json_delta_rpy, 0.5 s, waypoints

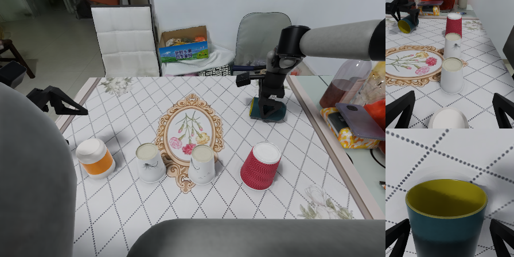R 564 -176 42, 1 1 -100, 97 -23 1, 88. L 343 314 172, -3 -95 -32, -100 3 0, 87. Base. Camera 62 61 452, 70 1 -72, 1 -100 0

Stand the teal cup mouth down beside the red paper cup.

{"right": {"position": {"x": -2.2, "y": -12.1, "z": 7.3}, "rotation": {"roll": 31.5, "pitch": -7.3, "yaw": -2.1}, "grip": 0.98}, "left": {"grip": 0.98}}
